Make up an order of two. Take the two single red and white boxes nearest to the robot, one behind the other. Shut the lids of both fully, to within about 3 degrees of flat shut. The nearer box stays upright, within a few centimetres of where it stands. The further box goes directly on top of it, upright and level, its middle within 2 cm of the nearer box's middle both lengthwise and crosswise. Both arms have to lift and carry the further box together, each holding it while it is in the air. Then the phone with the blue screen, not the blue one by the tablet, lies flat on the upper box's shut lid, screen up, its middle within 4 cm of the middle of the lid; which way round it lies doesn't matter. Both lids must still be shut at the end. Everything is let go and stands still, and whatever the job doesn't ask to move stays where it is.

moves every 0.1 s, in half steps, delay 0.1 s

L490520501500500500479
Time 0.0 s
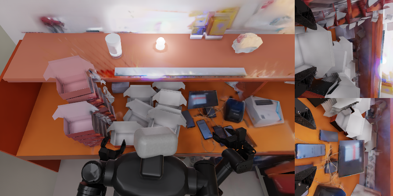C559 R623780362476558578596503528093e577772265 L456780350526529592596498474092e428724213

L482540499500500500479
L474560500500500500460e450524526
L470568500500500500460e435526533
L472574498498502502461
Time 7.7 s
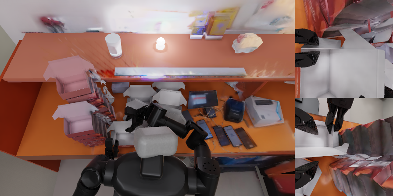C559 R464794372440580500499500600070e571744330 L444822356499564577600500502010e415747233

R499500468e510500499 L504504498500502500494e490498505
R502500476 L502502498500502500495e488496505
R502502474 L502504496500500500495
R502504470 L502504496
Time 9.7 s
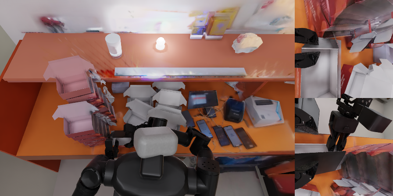C559 R464801348439580500499499600070e577751323 L444823355499564577600500502017e414746233

R503520490 L503490490
R503516492 L503482482504500500500
R502512496 L500478478
R502514496 L502482474504500500500
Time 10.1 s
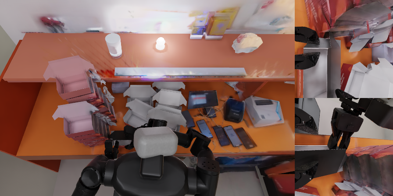C559 R464804346439580500499500600070e577751322 L444820352499563578600500501018e414743231

R502510496 L503486484
R504510496e504494506 L505488482
R502510496e504492506 L504482480504500498500
R504512498 L502478478
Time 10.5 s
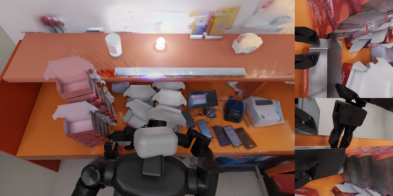C559 R464806345439580500499500600070e578751322 L444817349499561579600500502018e414738227

R504512498 L504482474504500500500
R504510498 L505482482
R502512498 L504488480
R502512498 L503482482504500500500
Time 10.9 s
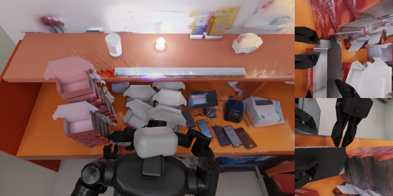C559 R464807345439580500499500600070e578751322 L444814345498560580600500502018e413733224

R502514498 L503482482
R502512498 L504486480502500498500
R504512498 L505486484
R502510498 L503490488502502500500
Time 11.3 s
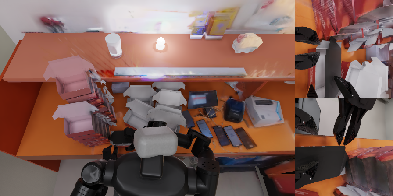C559 R464809345439580500499500600070e578752322 L444811342498558582600500502018e413729222

R502512498 L503490492
R502516498e502496504 L503492492
R502516498e502496504 L503492492502500498500
R506516500 L502492494
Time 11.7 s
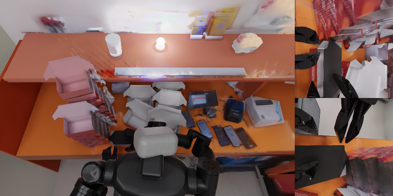C559 R464811344439580499499500600070e579752321 L444809340499557582600500501018e413726220

R502512502 L502496494
R502514502 L502496494
R502512500 L504494496502500500500
R502512498 L504494498
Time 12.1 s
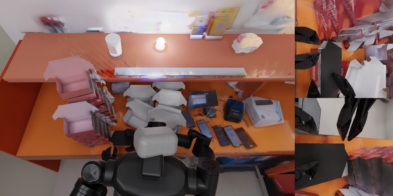C559 R464813345439580500499500600070e579752321 L444808339499556583600500501018e413725220

R502512498
R504514498
R504514498
R504514498
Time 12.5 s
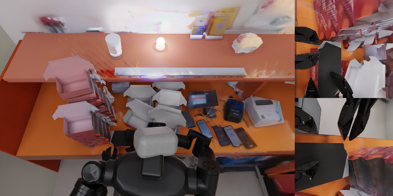C559 R464815345439580500499500600070e579752321 L444808339499556583600500501018e413725220

R502512498
R502512500
R502512500
R502508498
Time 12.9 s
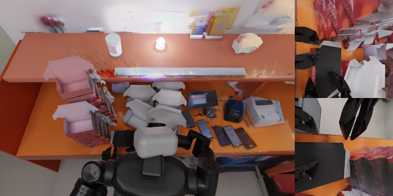C559 R464817345439580500499499600070e579752321 L445808339499556583600500501018e413725220

R502504496
R502504496
R502504496
R502504496
R502504496
R502504498
R502504498
R507488513500506496500 L506486524
R511472531500510494500 L512470547
R512450553502516496500 L516446579
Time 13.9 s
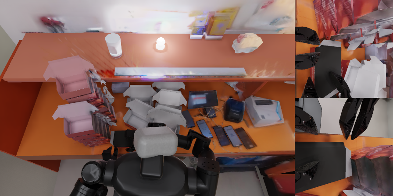C559 R466816347442582501503501600070e578752321 L446806342499557582600500501018e413729222

R509434565502520498500 L520436593502502500500
R510430567502520498500 L520428601504504500500
R510430567504520496500 L518426601506504502500
R506452550504514498494 L510448577506502502500
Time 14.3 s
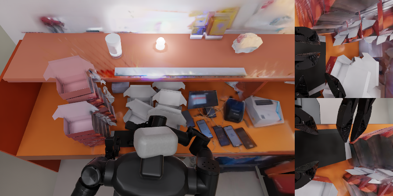C559 R470805359447584510517499599070e575750324 L451796358501559581600499499018e413742230

R499472532502510500494e493482519 L504470554
R504488522500508498495e499482518 L503490536
R504486528502508498500 L505494532e494532545
R504488526502508500500 L505494534e492530545
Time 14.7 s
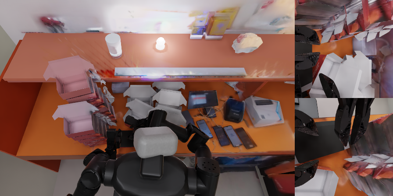C559 R471801364448584514523498597064e573748327 L452792367501557582600499499018e414752239

R502488522500506500500 L504496530500502502500
R503498516500506498494e499484514 L504504528
R501504516500508498494e499484514 L502514526
R506510520502508498488 L504522522
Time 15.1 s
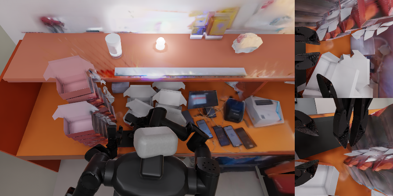C559 R471801368450585516528498596060e572747328 L453793372501557582600500499018e414756246

R506512520502508498488 L506522522
R501512516500506498488 L508520523498502500500
R501510516500508498493e499486512 L506522524e494512529
R501510516500508498500e503482514 L506520524e494510527
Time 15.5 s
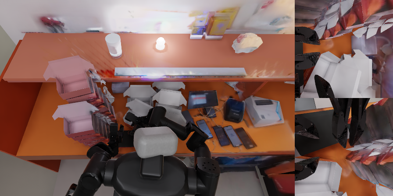C559 R472804371452586519533497594047e572746329 L454797377502557582600500498018e415759250

R505506516 L501516516
R507508515502506498494 L503516516
R503508516502508498494 L504518520
R501512514500508498488e501484512 L506522522
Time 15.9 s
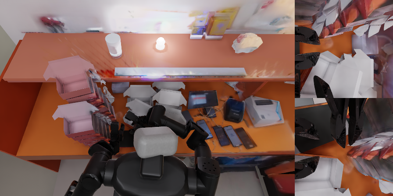C559 R473806374455586522537496593042e572744330 L455800380502558582600500498018e415761254

R499510514500506498488e503478516 L506520522500502500500
R510510519502506496489 L506520520
R507508515502506498493 L503516518
R501506510500506500500 L503516516
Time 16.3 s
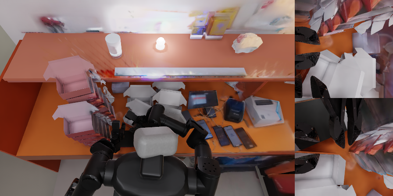C559 R474809376457587524541495591029e571742332 L456804384502558582600500497018e415763257

R499506510e501484512 L503514516
R497504508500504500500e503478516 L503512514
R507506513502504496494 L503510514
R505504512500504498494 L503510512
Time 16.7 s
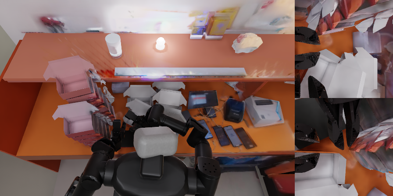C559 R475811378459587525544495590027e571741333 L457807386502558582600500497018e416764260

R501502508500502500489 L503510510498502500500
R499500508502502500492 L503508510
R499500508502502500495 L501506510
R498502506500504500500e501484510 L501508508
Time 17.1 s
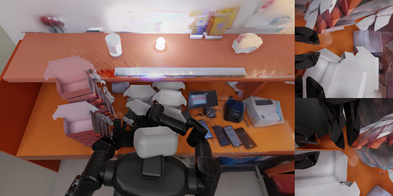C559 R475811379460588526545494589017e571740333 L457808388503558581600500496018e417765262

R498502504e501482512 L501508508
R505502510 L501508508
R505502512502502498500 L501506508
R501502508 L503508508
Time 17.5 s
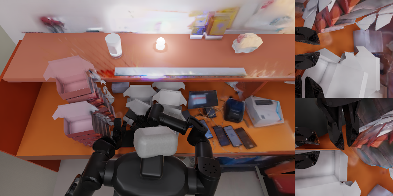C559 R475812380460588527547495588017e571738334 L457810389503558581600500496018e417765263

R498500506502502500500 L503506508
R498502506500504500500 L503506508
R498502506 L501506508
R496500504e498490506 L501508508
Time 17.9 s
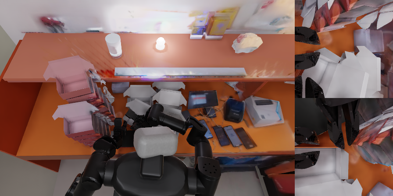C559 R476813381462588528549494587017e570738334 L458811390503558581600500496018e418766264

R496498502e501488508 L500506506
R502498506 L502502504
R502498506
R500498504
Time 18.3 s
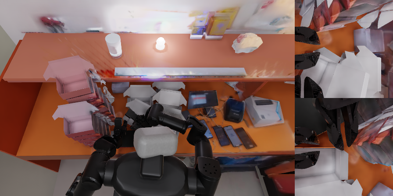C559 R475814381461588527549494587017e570737335 L458811391503558581600500496018e418766265

R500496502
R498496502
R498496502
R498496502
R500496502
R500496502
hold
hold
R500498502
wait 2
R498510504500502498500
R497520508
R494522504498500498500
R498524498496500498500
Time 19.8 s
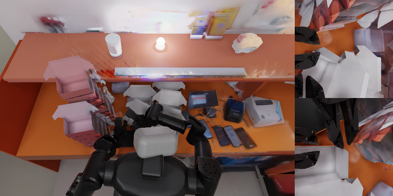C559 R475816382462589527550494587017e569738335 L458811391503558581600500496018e418766265

R498522500496500498500
R498520500
R498518500498500496500
R498518500
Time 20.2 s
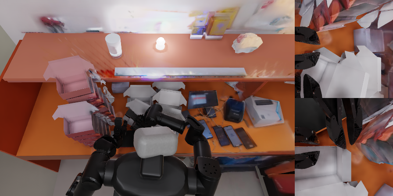C559 R475820383463589526550496587017e567738335 L458811391503558581600500496018e418766265

R498514498498500498500
R500512500498500498494
R498512498498500498494e489490507
R498512500498500498494e489488507
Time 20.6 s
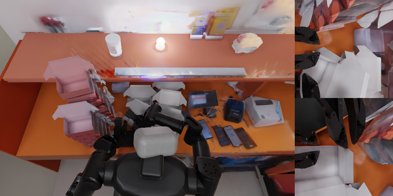C559 R475823383465590524550497586012e565737335 L458811391503558581600500496018e418766265

R500510502498498496500
R498510500
R498508500500500498500
R500510500498500496500
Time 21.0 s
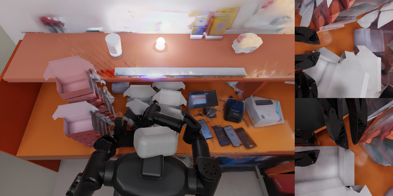C559 R475824383466591523550497587009e564736336 L458811391503558581600500496018e418766265

R498508498498500498495
R498508498500500500495
R500506498500500500495
R502506496
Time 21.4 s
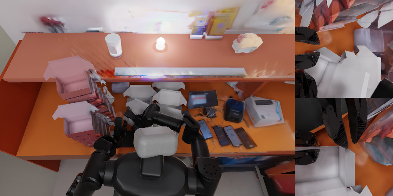C559 R475825384467591523550497587004e562736337 L458811391503558581600500496018e418766265

R502506496500494498500
R502506496500488498500
R502506496498478498504
R500506496498468500500
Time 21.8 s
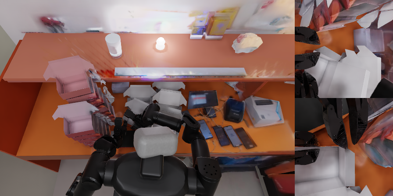C559 R475825384465591521545496589004e563734337 L458811391503558581600500496018e418766265

R502508498500464498500 L498502502
R506510498500464496500 L498502504
R506508500500464496500 L500502506
R504508498500464498500 L501500508
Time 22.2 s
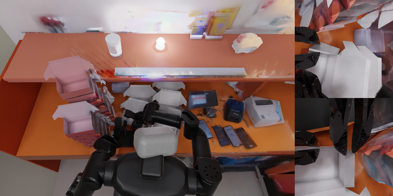C559 R474825384461591512521497598004e562728340 L458812392503558581600500496018e418766265

R506508498500474498500 L502500506498502498500
R506508496500484496500 L502500506
R503508494500492498500 L498498506
R502506494e500510496
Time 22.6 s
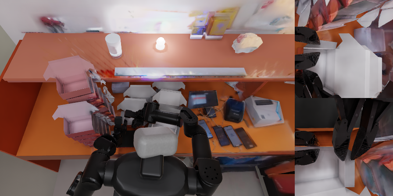C559 R474825385460591506506496600004e562725342 L458812393504559581600500496018e418767267

R501506492
R501506492
R501506492
R501506492
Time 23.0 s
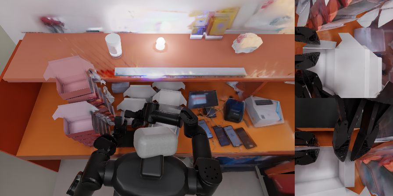C559 R474825385460591506505496600004e562726341 L458812393504559581600500496018e418767267

R501506492
R501506492
R501506492 L501510508
R501506492 L501522516
R501506492 L503532518
R502506494 L503534518
R502506494 L503530514
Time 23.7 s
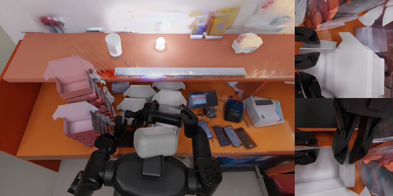C559 R474825385460591506505496600004e562726341 L458817396504559581600500496018e419768269

R501506492 L503524512
R501506492 L505520510
R502506494 L505516508
R502506494 L505514508
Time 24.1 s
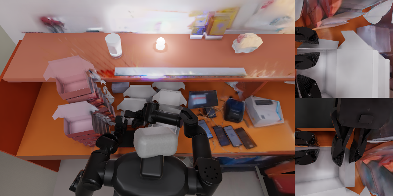C559 R474825385460591506505496600004e562726341 L458821398504559581600500496018e420768271

R501506492 L502512506
R501506492 L502512506
R502506494 L502508504
R502506494 L504506502500500502494
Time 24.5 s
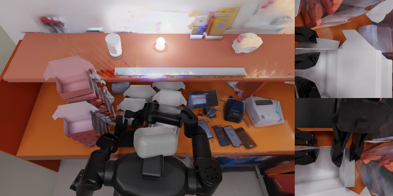C559 R474825385460591506505496600004e562726341 L458824400504559581600500496018e421769272

R501506492 L504504500500500502494
R501506492 L504504500500500500490
R502506494 L500502500500500500492
R502506494 L502500500500500500493
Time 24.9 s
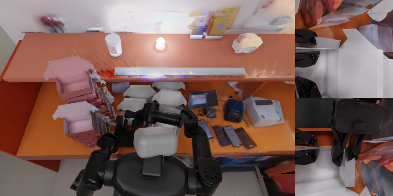C559 R474825385460591506505496600004e562726341 L459824400504559581600500495007e421769273

R501506492 L500500500500500500495
R501506492 L498500500500500500495
R502506494 L498500500500500500495
R502506494 L498500500500500502495
R501506492 L498500500500500502504
R501494490498500498505 L496488498502500500500
R499482488 L496476496
